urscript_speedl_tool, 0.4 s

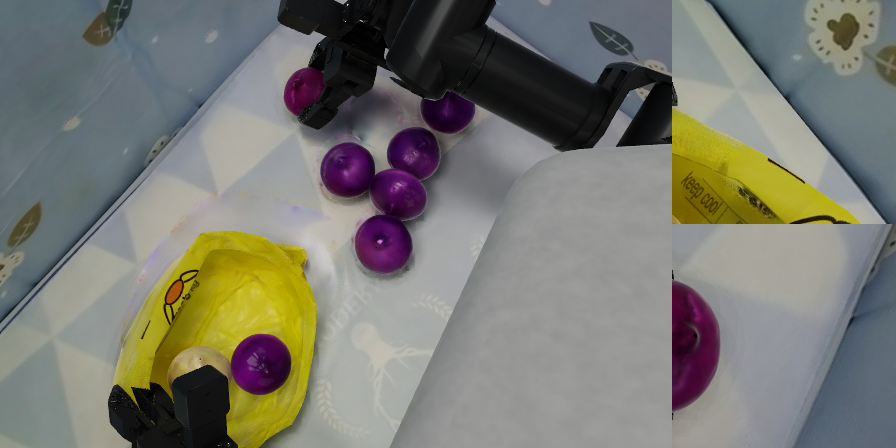R -47 847 450, -49 87 8, 15 0 99, 72. L -264 794 16, -67 56 49, 74 55 38, 6. Camera 871, 0 96 28, 100 0 0

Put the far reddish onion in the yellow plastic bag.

speedl(in_tool([0.036, 0.000, -0.066, 0.04, 0.04, -0.09]), a=5) # right
rq_move(123) # right
speedl(in_tool([0.000, 0.000, 0.000, 0.00, 0.00, 0.00]), a=5) # left
rq_move(255) # left
